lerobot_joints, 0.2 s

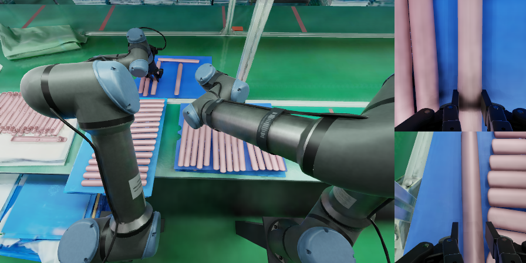R joints -47 -114 -101 -73 65 127, 541 -151 65, 8 -50 -86, -99 -17 0, 33. L joints -83 -135 -75 -49 89 6, 798 293 19, 19 0 -98, 0 -100 0, 26. Camera 77 9 733, 46 2 -89, 3 -100 -1
{"right_j1.pos": -46.6, "right_j2.pos": -114.2, "right_j3.pos": -100.9, "right_j4.pos": -73.0, "right_j5.pos": 65.3, "right_j6.pos": 126.7, "right_grip.pos": 38, "left_j1.pos": -82.9, "left_j2.pos": -135.2, "left_j3.pos": -75.1, "left_j4.pos": -48.7, "left_j5.pos": 88.7, "left_j6.pos": 6.4, "left_grip.pos": 30}

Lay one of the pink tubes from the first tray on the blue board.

{"right_j1.pos": -46.8, "right_j2.pos": -115.3, "right_j3.pos": -100.8, "right_j4.pos": -72.1, "right_j5.pos": 65.3, "right_j6.pos": 126.9, "right_grip.pos": 38, "left_j1.pos": -82.9, "left_j2.pos": -135.5, "left_j3.pos": -75.3, "left_j4.pos": -48.3, "left_j5.pos": 88.7, "left_j6.pos": 6.4, "left_grip.pos": 0}
